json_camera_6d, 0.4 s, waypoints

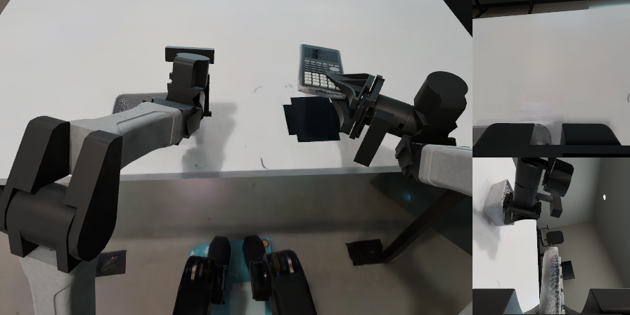R 179 -144 644, -87 -39 28, 11 -73 -68, 20. L -100 -123 788, -6 -43 90, 100 3 8, 2. Camera 614, 1 -60 -80
{"right": {"position": [0.179, -0.144, 0.644], "rotation": [-0.473, 0.562, -0.678, 0.108, -0.727, -0.678], "gripper": 0.020}, "left": {"position": [-0.100, -0.123, 0.788], "rotation": [0.058, -0.903, -0.426, 0.997, 0.027, 0.078], "gripper": 0.002}}

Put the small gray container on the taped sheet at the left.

{"right": {"position": [0.161, -0.133, 0.651], "rotation": [-0.430, 0.683, -0.590, 0.030, -0.643, -0.766], "gripper": 0.000}, "left": {"position": [-0.101, -0.124, 0.788], "rotation": [0.057, -0.902, -0.429, 0.997, 0.026, 0.078], "gripper": 0.000}}
